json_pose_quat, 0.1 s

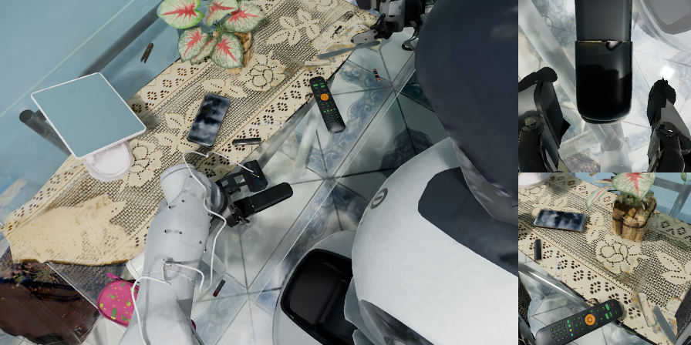R 354 -441 286, 88 38 -27, 40 -92 1, 120. L 377 18 36, -22 -34 -92, -85 53 1, 70. Camera 182 228 947, 21 -32 -92, -85 -53 0
{"right": {"position": [0.354, -0.441, 0.286], "rotation": [0.117, -0.780, -0.166, -0.592], "gripper": 0.120}, "left": {"position": [0.377, 0.018, 0.036], "rotation": [0.180, 0.475, -0.856, 0.096], "gripper": 0.070}}

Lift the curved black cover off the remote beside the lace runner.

{"left": {"position": [0.377, 0.018, 0.030], "rotation": [0.177, 0.468, -0.861, 0.094], "gripper": 0.069}}
